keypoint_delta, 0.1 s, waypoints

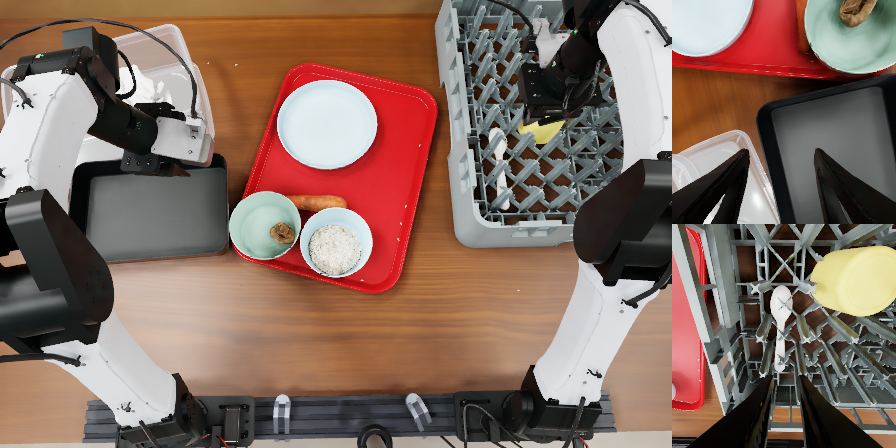R 307 629 371, 0 100 -2, 100 0 1, 22. L -237 668 324, 35 93 9, -15 15 -98, 52. Camera 789, 0 95 30, 100 0 0

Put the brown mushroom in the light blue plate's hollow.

R500500501496500498505499499 L524486484493503509495498508
